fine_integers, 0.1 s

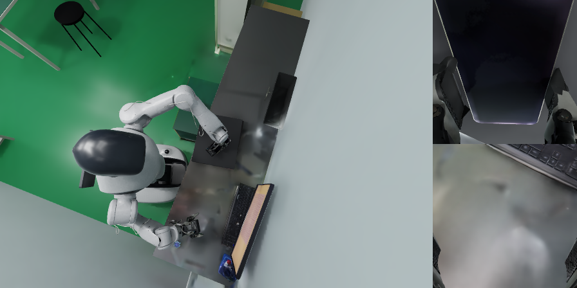R 358 -343 190, 79 21 -57, 26 -96 1, 121. L 461 202 88, 3 -3 -100, -71 70 -4, 77. Camera 447 -107 1373, -1 23 -97, 100 3 0
35798,-34297,18970,-26622,-3625,-13918,12060,46127,20232,8795,-12091,28839,-520,7652

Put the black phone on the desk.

35798,-34297,18970,-26622,-3625,-13918,12060,46282,20353,10977,-12104,28814,-539,3545
